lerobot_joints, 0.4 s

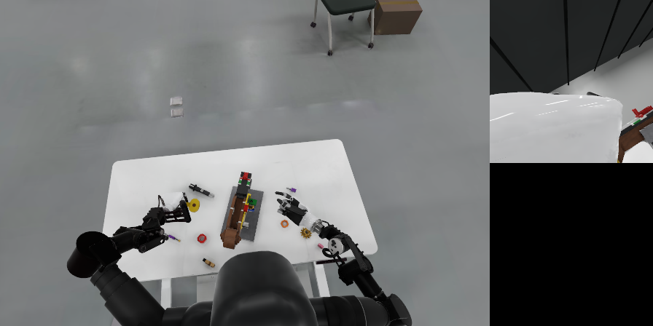R joints 0 -31 76 115 -3 -6 -23, 387 -132 295, 37 70 61, 86 -2 -51, 33, tips -58 131 185, -66 181 196, -55 135 143, -77 133 138, -98 136 136. L joints -90 46 40 -95 51 24 16, 454 238 116, 2 -33 -94, 98 -18 9, 16, tips 24 137 190, 29 173 201, 30 137 150, 52 135 148, 72 138 148. Camera 2 -7 1229, 50 -1 -87, -6 -100 -2
{"right_j1.pos": -0.4, "right_j2.pos": -31.5, "right_j3.pos": 76.5, "right_j4.pos": 115.2, "right_j5.pos": -3.2, "right_j6.pos": -6.3, "right_j7.pos": -23.1, "right_grip.pos": 37, "right_thumb_x.pos": -58.1, "right_thumb_y.pos": 131.2, "right_thumb_z.pos": 184.7, "right_index_x.pos": -66.5, "right_index_y.pos": 181.1, "right_index_z.pos": 196.1, "right_middle_x.pos": -54.9, "right_middle_y.pos": 134.7, "right_middle_z.pos": 143.2, "right_ring_x.pos": -77.2, "right_ring_y.pos": 133.3, "right_ring_z.pos": 137.7, "right_little_x.pos": -97.7, "right_little_y.pos": 136.4, "right_little_z.pos": 135.6, "left_j1.pos": -89.9, "left_j2.pos": 45.6, "left_j3.pos": 39.5, "left_j4.pos": -95.2, "left_j5.pos": 50.7, "left_j6.pos": 23.6, "left_j7.pos": 16.1, "left_grip.pos": 18, "left_thumb_x.pos": 23.8, "left_thumb_y.pos": 137.1, "left_thumb_z.pos": 190.1, "left_index_x.pos": 29.4, "left_index_y.pos": 172.9, "left_index_z.pos": 201.0, "left_middle_x.pos": 29.7, "left_middle_y.pos": 136.9, "left_middle_z.pos": 150.5, "left_ring_x.pos": 52.0, "left_ring_y.pos": 134.6, "left_ring_z.pos": 147.7, "left_little_x.pos": 72.3, "left_little_y.pos": 137.5, "left_little_z.pos": 148.2}

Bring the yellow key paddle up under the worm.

{"right_j1.pos": 2.3, "right_j2.pos": -30.1, "right_j3.pos": 75.5, "right_j4.pos": 113.0, "right_j5.pos": 26.2, "right_j6.pos": -9.0, "right_j7.pos": -29.7, "right_grip.pos": 42, "right_thumb_x.pos": -58.0, "right_thumb_y.pos": 131.4, "right_thumb_z.pos": 184.7, "right_index_x.pos": -66.3, "right_index_y.pos": 180.3, "right_index_z.pos": 196.0, "right_middle_x.pos": -54.9, "right_middle_y.pos": 134.7, "right_middle_z.pos": 143.2, "right_ring_x.pos": -77.2, "right_ring_y.pos": 133.3, "right_ring_z.pos": 137.7, "right_little_x.pos": -97.7, "right_little_y.pos": 136.4, "right_little_z.pos": 135.6, "left_j1.pos": -92.4, "left_j2.pos": 53.9, "left_j3.pos": 32.8, "left_j4.pos": -104.6, "left_j5.pos": 44.7, "left_j6.pos": 25.0, "left_j7.pos": 6.9, "left_grip.pos": 0, "left_thumb_x.pos": 23.8, "left_thumb_y.pos": 137.1, "left_thumb_z.pos": 190.1, "left_index_x.pos": 29.4, "left_index_y.pos": 172.9, "left_index_z.pos": 201.0, "left_middle_x.pos": 29.7, "left_middle_y.pos": 136.9, "left_middle_z.pos": 150.4, "left_ring_x.pos": 52.0, "left_ring_y.pos": 134.6, "left_ring_z.pos": 147.7, "left_little_x.pos": 72.3, "left_little_y.pos": 137.5, "left_little_z.pos": 148.2}
